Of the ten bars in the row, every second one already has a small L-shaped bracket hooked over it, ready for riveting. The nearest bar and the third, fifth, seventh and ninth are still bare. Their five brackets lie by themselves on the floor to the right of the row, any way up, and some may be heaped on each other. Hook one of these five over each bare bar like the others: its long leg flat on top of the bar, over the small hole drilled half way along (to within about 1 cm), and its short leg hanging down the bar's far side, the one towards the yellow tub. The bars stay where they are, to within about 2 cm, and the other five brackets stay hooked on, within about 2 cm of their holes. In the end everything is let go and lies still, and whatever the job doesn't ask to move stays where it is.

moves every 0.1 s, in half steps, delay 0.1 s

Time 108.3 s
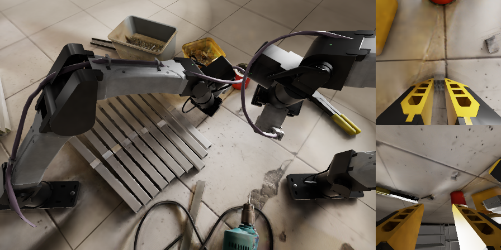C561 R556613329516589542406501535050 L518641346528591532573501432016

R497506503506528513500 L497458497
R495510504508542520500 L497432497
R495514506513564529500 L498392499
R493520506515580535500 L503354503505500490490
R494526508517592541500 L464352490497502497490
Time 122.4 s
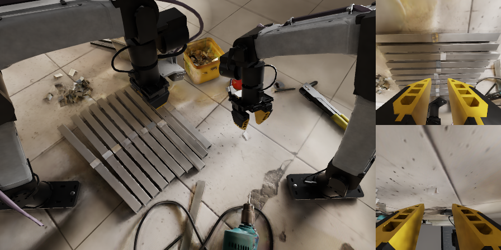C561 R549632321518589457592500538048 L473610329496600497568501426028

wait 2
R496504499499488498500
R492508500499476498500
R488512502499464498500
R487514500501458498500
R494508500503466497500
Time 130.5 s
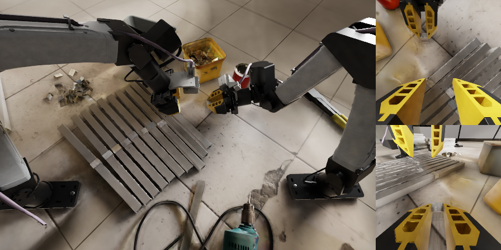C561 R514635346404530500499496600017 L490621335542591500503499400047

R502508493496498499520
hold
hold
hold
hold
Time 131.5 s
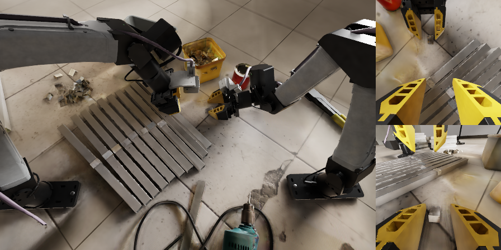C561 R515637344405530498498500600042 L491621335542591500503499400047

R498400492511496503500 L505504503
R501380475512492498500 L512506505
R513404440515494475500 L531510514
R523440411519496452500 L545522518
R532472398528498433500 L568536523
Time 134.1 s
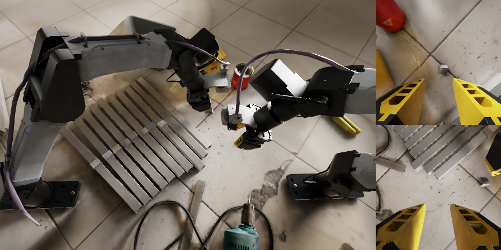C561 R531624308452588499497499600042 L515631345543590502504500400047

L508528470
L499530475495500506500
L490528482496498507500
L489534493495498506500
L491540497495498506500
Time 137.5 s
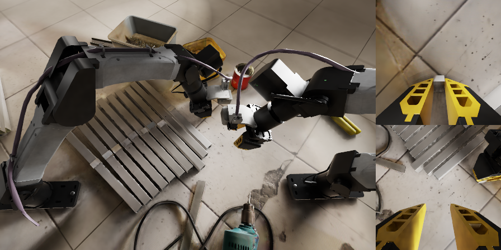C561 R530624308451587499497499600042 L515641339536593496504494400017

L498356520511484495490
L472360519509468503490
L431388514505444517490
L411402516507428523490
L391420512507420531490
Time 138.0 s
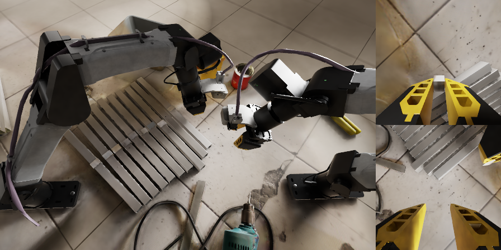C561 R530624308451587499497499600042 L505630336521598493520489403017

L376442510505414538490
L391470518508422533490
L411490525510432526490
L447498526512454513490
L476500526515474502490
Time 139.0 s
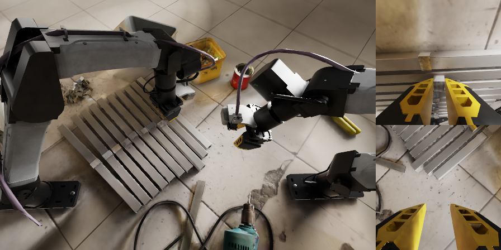C561 R530624308451587499497499600042 L480635332493599491566498425017

L504470526515496493490
L504470526515496493490
L504470526515496493490
L503470522513496494490
L501472516509498495490
L503478510507498496490
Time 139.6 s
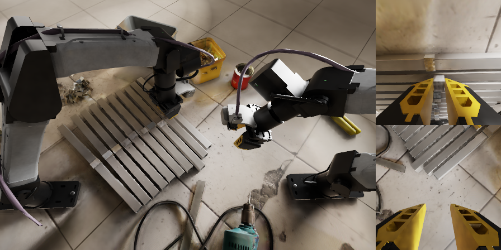C561 R530624308451587499497499600042 L480633334494600495567500426017

L504488505
L504496501
hold
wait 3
L504508499
L503514497
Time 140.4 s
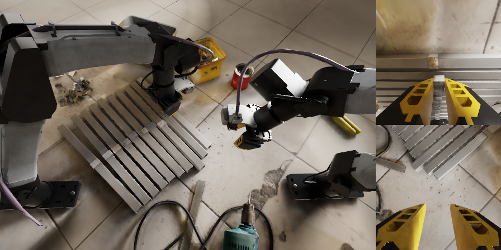C561 R530624308451587499497499600042 L480631335496600498568501426017

L501516496
L495518491
L496516493
L493516492
L496514493
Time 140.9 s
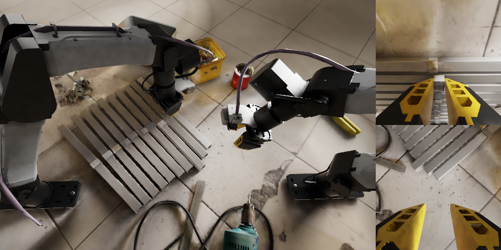C561 R530624308451587499497499600042 L481632336497600499568501427017

L495514491
L496510493
L496512493
L496512493
L496512493
L496510493
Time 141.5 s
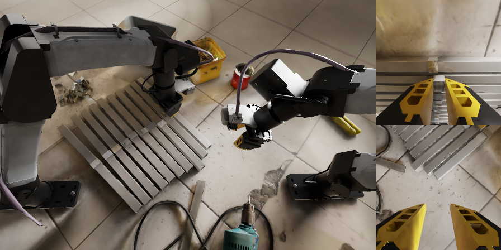C561 R530624308451587499497499600042 L481633336497600498568501427017

L496510495
L499510496
L500510500
L500510500
L499510498
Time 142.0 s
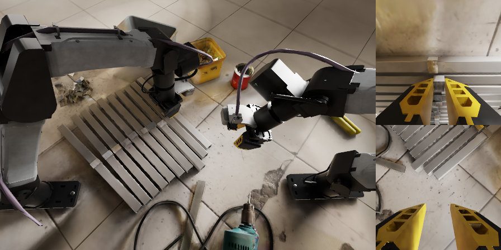C561 R530624308451587499497499600042 L480634336496600498568501427017

L499512498
L499512498
L499512498
L497512497
L497510497
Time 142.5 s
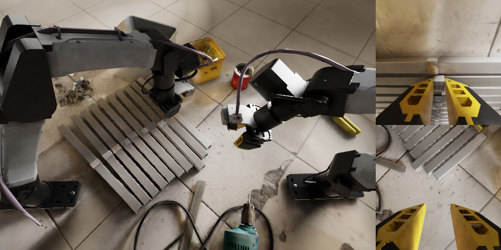C561 R530624308451587499497499600042 L480635336496600498568501427017

L497508497
L499506498
L499506498
L499506498
L499506498
L499504498
L499504498
L499504498
L499504498
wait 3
L500504500498502501514
L500502500498502501512
L500502500500502500510
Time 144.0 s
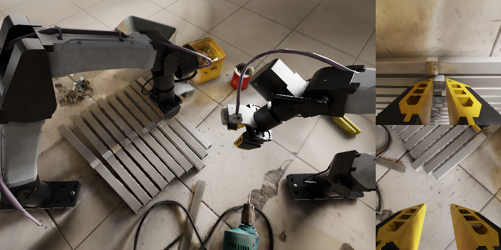C561 R530624308451587499497499600042 L480635335496600498568501427024

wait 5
L500496500
L500488500
L500466500
L502444501
L509408508
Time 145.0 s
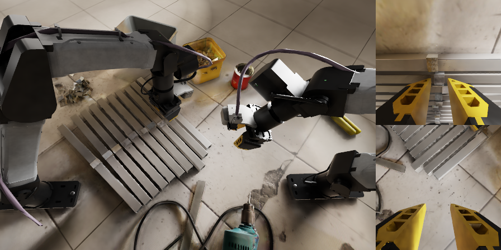C561 R530624308451587499497499600042 L479635334493600496568501426029

L514380511506500492500
L488378489514498483500
L464386469524496474500
L448406459522494477500
L456418465519494480500
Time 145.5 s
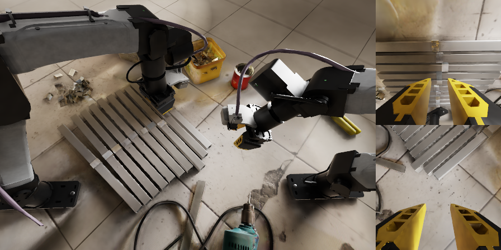C561 R530624308451587499497499600042 L474619331498600499568501427029

L470444476514494485500
L475466478510494491500
L480470483510494493500
L486466488510496491500
L491464492510496493500
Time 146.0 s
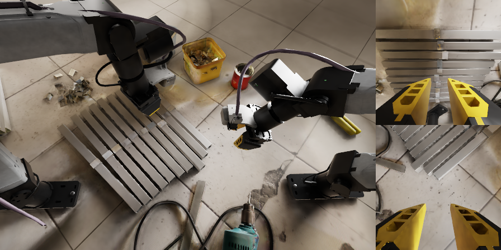C561 R530624308451587499497499600042 L468612326505600504569500428029

L492466494510496493500
L489468493510496493500
L486466489510496491500
L487464491510496491500
L492468494510496493500
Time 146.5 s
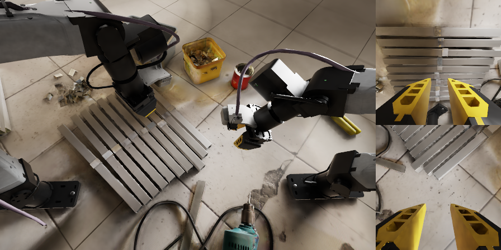C561 R530624308451587499497499600042 L466611324506600506570500428029

L497472497508496493500
L498476499507496496500
L498476499507496496500
L498476499507498494500
L498476499507498494500
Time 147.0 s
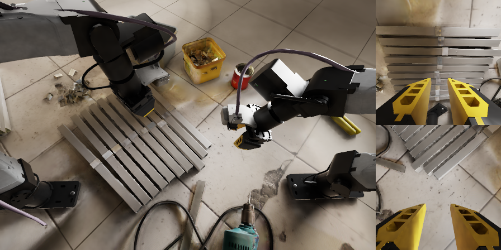C561 R530624308451587499497499600042 L466610324507599507570500429029

L500478500507498496500
L500486500
L501496502
hold
hold
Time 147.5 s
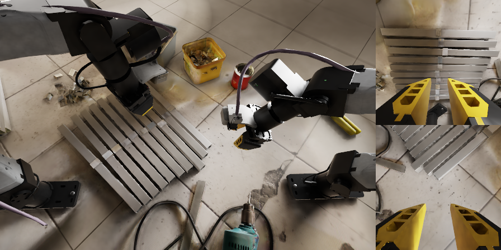C561 R530624308451587499497499600042 L465607324509599510571501429029

hold
hold
hold
hold
hold
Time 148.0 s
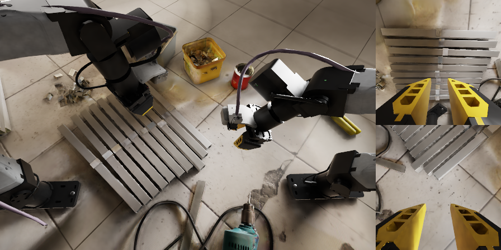C561 R530624308451587499497499600042 L465607324509599511571501429029

hold
hold
hold
hold
hold
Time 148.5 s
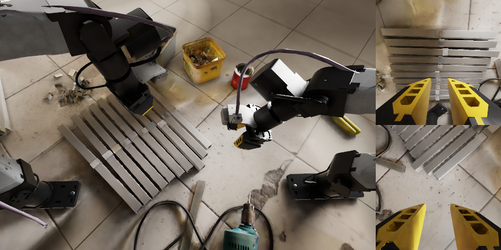C561 R530624308451587499497499600042 L465607324509599511571501429029

done
